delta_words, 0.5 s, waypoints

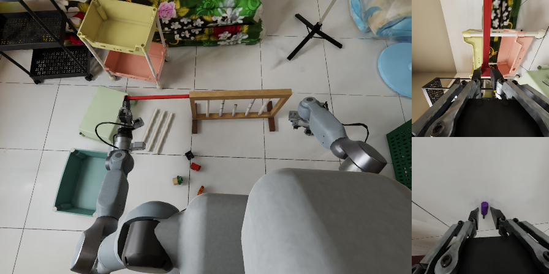R 580 1183 366, 41 91 -9, 22 0 97, 29. L -352 912 442, -3 0 100, 1 100 0, 18. Camera 1201, 0 96 28, 100 0 0

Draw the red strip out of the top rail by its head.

R right 2 down 1 near 1 cw 1 tipleft 1 open 1 L left 38 near 2 ccw 1 close 7
